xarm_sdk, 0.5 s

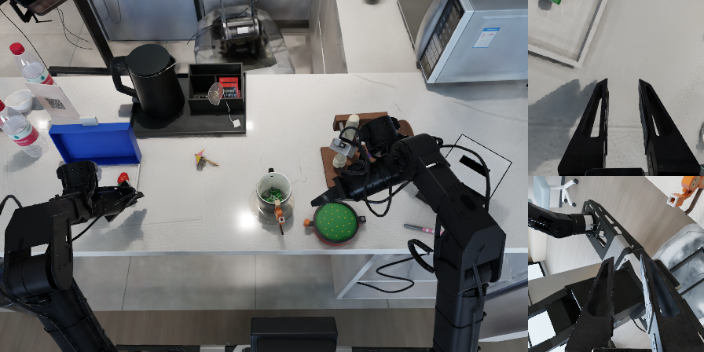R 321 -79 225, -16 80 -58, 34 -51 -79, 20. L 409 362 51, 50 -31 -81, 44 -71 55, 22. Camera 2 28 918, 48 1 -88, 1 -100 0
right.set_servo_cartesian([321.1, -78.9, 224.8, -126.3, -11.0, 19.4])
right.set_gripper_position(169)
left.set_servo_cartesian([408.7, 362.2, 51.4, 145.6, -12.6, 40.5])
left.set_gripper_position(182)

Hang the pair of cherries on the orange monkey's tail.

right.set_servo_cartesian([321.2, -78.8, 224.8, -126.4, -11.0, 19.5])
right.set_gripper_position(163)
left.set_servo_cartesian([414.4, 425.6, 50.3, 153.3, -23.9, 30.7])
left.set_gripper_position(183)
